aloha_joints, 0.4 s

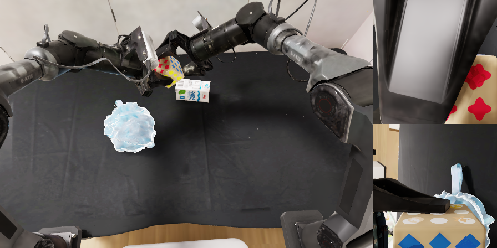R joints 20 123 -100 58 60 -12, 417 24 199, 4 82 -57, 12 -57 -81, 98. L joints -15 111 -75 -68 50 104, 399 41 189, 20 -78 -59, -97 -25 1, 56. Camera -6 3 684, 45 -2 -89, -5 -100 0
[-0.262, 1.939, -1.310, -1.186, 0.875, 1.812, 0.56, 0.352, 2.150, -1.748, 1.006, 1.048, -0.215, 0.99]

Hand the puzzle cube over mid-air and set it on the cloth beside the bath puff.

[-0.165, 1.966, -1.345, -1.129, 0.944, 1.825, 0.15, 0.285, 2.066, -1.695, 0.972, 1.113, -0.221, 1.00]
